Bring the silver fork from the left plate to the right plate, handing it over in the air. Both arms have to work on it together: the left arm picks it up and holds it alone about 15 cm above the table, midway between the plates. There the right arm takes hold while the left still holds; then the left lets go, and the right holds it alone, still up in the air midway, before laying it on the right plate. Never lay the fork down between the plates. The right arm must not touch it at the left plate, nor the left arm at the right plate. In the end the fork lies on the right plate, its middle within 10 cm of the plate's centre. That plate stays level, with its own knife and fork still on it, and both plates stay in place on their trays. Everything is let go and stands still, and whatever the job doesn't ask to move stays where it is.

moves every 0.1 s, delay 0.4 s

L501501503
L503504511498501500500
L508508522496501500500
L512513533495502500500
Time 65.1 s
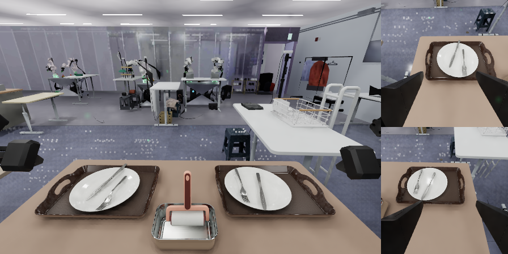C521 R598558339500564577600499501086 L400559341501564577600501498087

L516519541494503499500
L519527547493503499500
L523534549492503500500
L526541550492503501500
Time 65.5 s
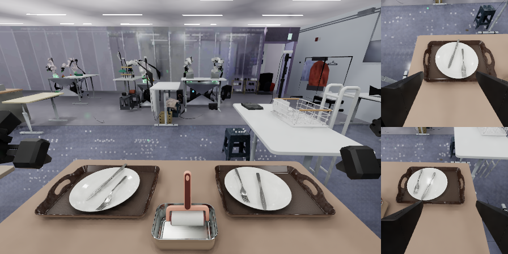C521 R598558339500564577600499501086 L402561347502567575600501497086

L528547549492503501500
L529551545492503500500
L529551538493502500500
L526550531493502501500
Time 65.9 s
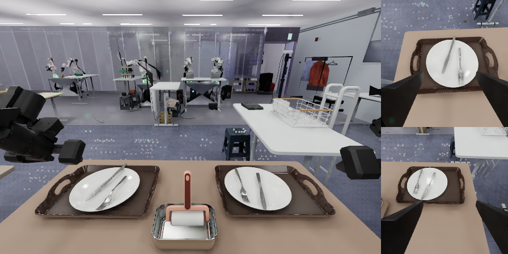C521 R598558338500564577600499501086 L410574365505574567600500493086

L522544524495502501500
L516535517496502501500
L509521509
L503507504
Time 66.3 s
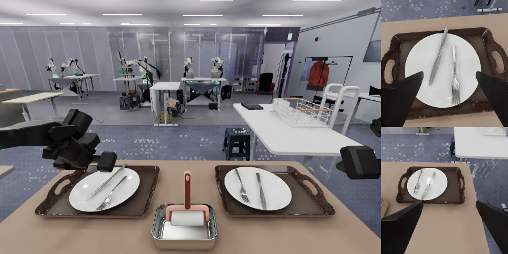C521 R598558338500564577600499501086 L421594382506581558599500489086

hold
hold
hold
hold
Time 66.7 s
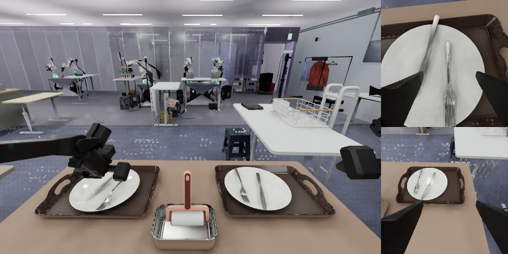C521 R598558338500564577600499501086 L427607387507584554599501487086

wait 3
L501503501500500500460
L501507501500500500460
L502511502500500500460
L501513502500499500479
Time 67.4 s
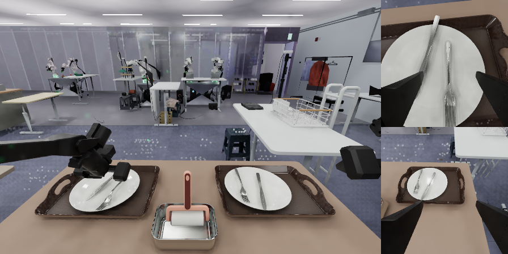C521 R598558338500564577600499501086 L426607387507584554599501487086

L501515501
L500515500
L501514500
L501514501
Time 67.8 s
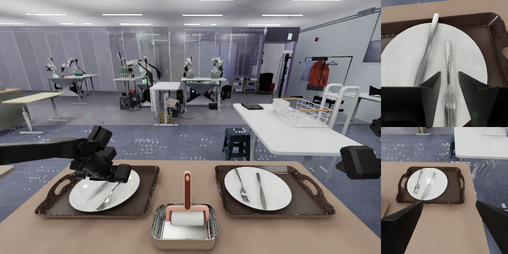C521 R598558338500564577600499501086 L427610388506584554599501487029

L500514500
L500513500
L500511500
L500509500
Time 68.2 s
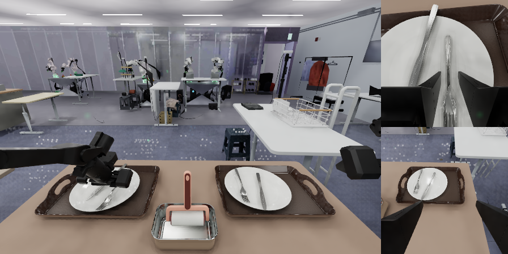C521 R598558338500564577600499501086 L427615388506584554599501488027

L500506500
L500504500
L500502500500500500473
L500501500500499500473
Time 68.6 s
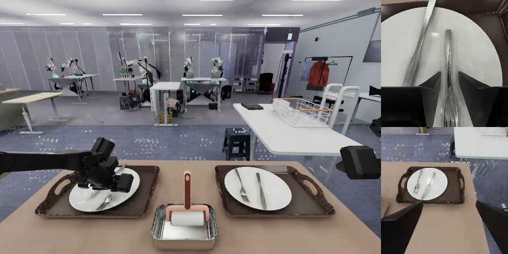C521 R598558338500564577600499501086 L427620388506584554599501488027

L500501499499500500487
hold
hold
hold
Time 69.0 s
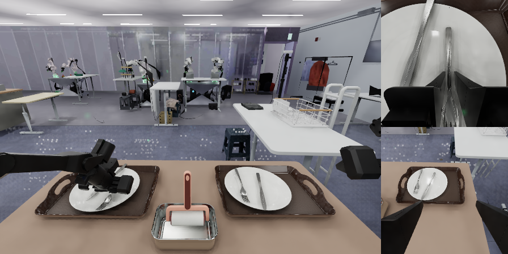C521 R598558338500564577600499501086 L427621388506584554599501488013

L500497500
L500493500
L500488500
L499485501
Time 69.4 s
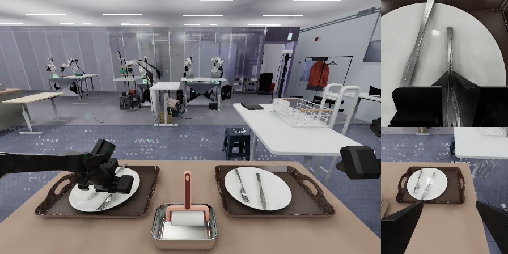C521 R598558338500564577600499501086 L427621388506584554599501488004

L499489500
L500489500
L500486500
L500489501
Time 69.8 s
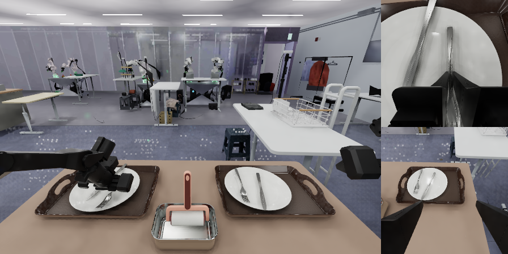C521 R598558338500564577600499501086 L427618388506585553599501488004

L500490500
L500487500
L500491500
L500495500
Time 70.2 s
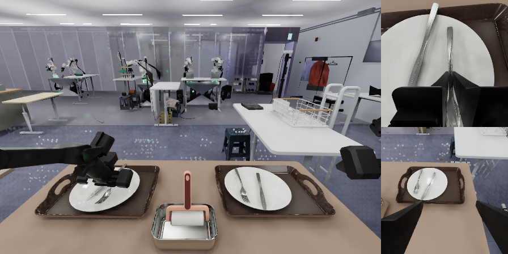C521 R598558338500564577600499501086 L427614388506584553599501488004

hold
hold
hold
hold
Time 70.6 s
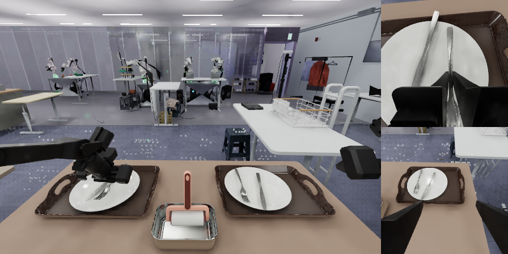C521 R598558338500564577600499501086 L427610388506584553599501488004

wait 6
L500500501501500500496
L506498502502504502496
L513496504503509503496
L519493507505514504496
L525492509506517505496
L529490511508520507496
L535487511510523508496
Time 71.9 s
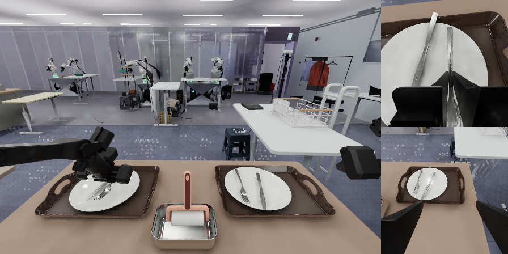C521 R598558338500564577600499501086 L428610388506584554599501487004

L539487510512526509496
L541485509513527510496
L544485507514528511496
L545482506516528511496
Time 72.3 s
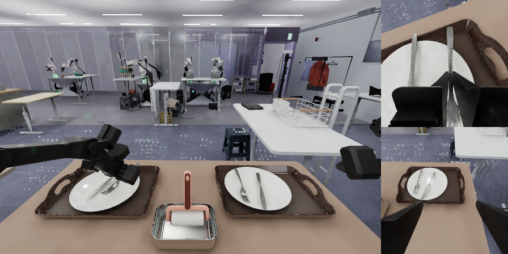C521 R598558338500564577600499501086 L438607392515580559591512461004

L545481504517528512496
L546481502518527512496
L545481500518526511496
L544483498519524511496
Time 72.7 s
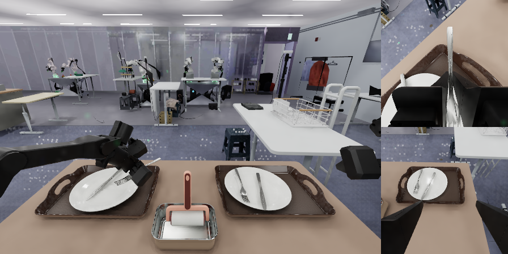C521 R598558338500564577600499501086 L455601396529572563568531433004

L540483496519522510496
L536484495518520509496
L533485495516518508496
L529487494514515507496
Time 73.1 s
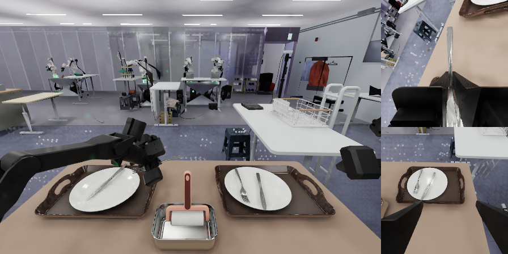C521 R598558338500564577600499501086 L471595397543563565537553424004

L523489495512512506496
L516492496509508504496
L509495498505505502496
L504498500502502501496
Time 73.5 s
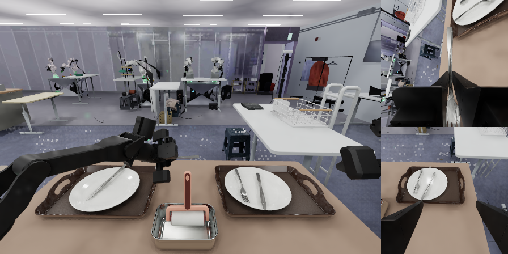C521 R598558338500564577600499501086 L486589396555553564507573433004

hold
hold
hold
hold
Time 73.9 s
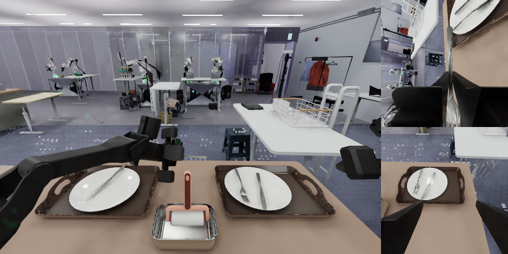C521 R598558338500564577600499501086 L493586395561549563494581442004

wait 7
R498500502500499499500
R493498510501495497500
R487496521502490493500
R478495530503485490500
R470496538504480487500
R462499544505477485500
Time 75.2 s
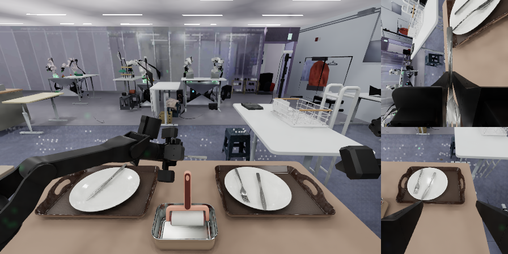C521 R598558339499564577600499502086 L493586395561549562494581442004

R453500549507474482500
R445503551509472481500
R439507550510471480500
R433513547511471480500
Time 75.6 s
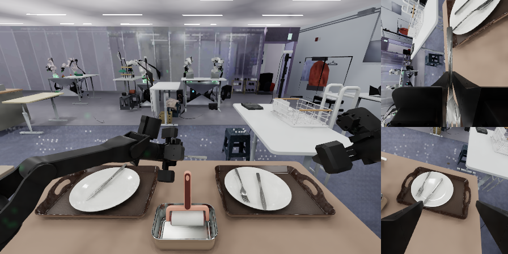C521 R587557352490561578595483525086 L493586395561549562494581442004

R429516542513472480500
R427521537514472480500
R427524530514473482500
R429525523514475484500
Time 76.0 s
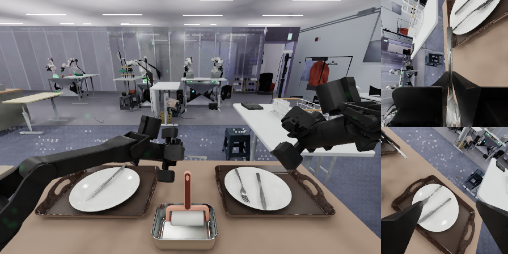C521 R565560371474557578571457555086 L493586395561549562494581442004

R434526516513478485500
R442525511512482487500
R453521507510485490500
R465517503508489493500
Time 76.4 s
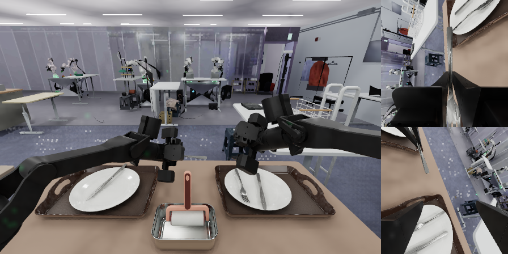C521 R536570384457551574532432565086 L493586395561549562494581442004

R481509502505493496500
R492503501502497498500
hold
hold
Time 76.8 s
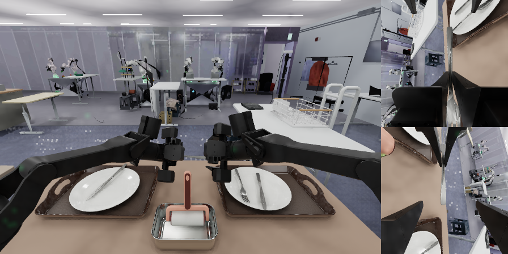C521 R514581388446548570504419559086 L493586395561549562494581442004

hold
hold
hold
hold
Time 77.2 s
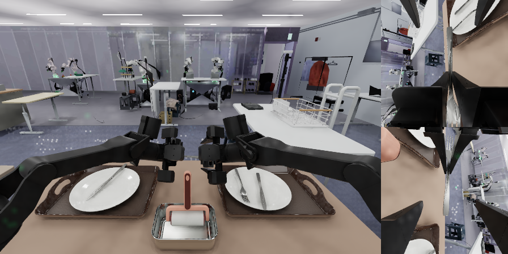C521 R511582388444547568500417556086 L493586395561549562494581442004

R499502501500500500460
R498505503500500500460
R498504504500500500461
R499502503500500500483
R499501503
R498501503
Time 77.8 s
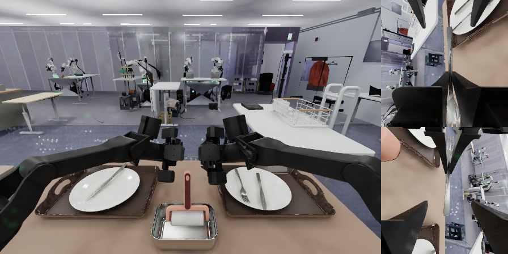C521 R511583388444547568499418557060 L493586395561549562494581442004

R497502503
R497501503
R497502503
R498502504
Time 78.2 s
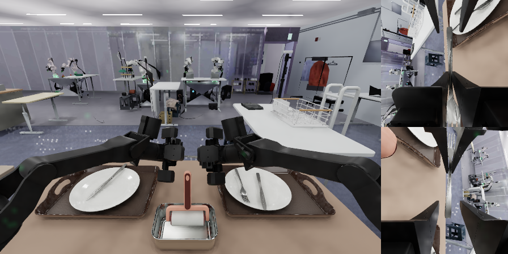C521 R510584390444547568499418557033 L493586395561549562494581442004

R498501504
R498502503
R498501503
R498501502
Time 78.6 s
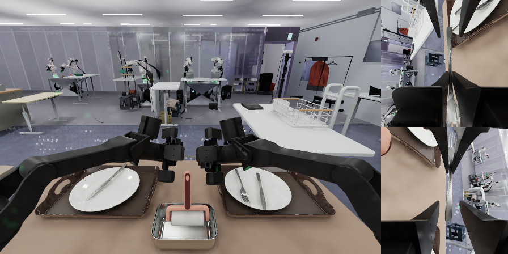C521 R509585391444547568499418557033 L493586395561549562494581442004

R498500502
R498501502
R499502501500500500468
R499499501500500501468
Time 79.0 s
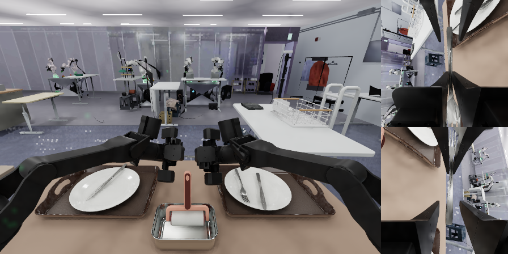C521 R508586392444547568499418557033 L493586395561549562494581442004

R500499500500500501483
R501498501501501500492
R500499500500500500492
R499500499500500500492
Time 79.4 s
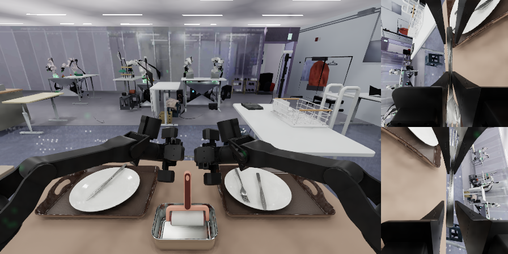C521 R508587393444547568499418557013 L493586395561549562494581442004

hold
hold
hold
hold
